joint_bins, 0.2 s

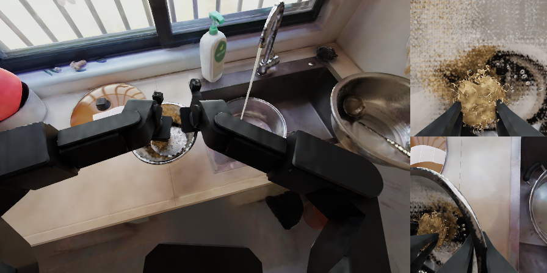R joints -86 15 79 -85 -100 -52 56, 555 36 325, 38 39 -84, 30 -91 -29, 10. L joints 99 -27 -100 91 106 60 -72, 516 132 297, 13 2 -99, -4 -100 -2, 37. Camera 247 -35 811, 47 4 -88, 4 -100 -2

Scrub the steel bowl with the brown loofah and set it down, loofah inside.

128 128 128 128 128 128 128 0 130 128 127 128 145 128 139 52
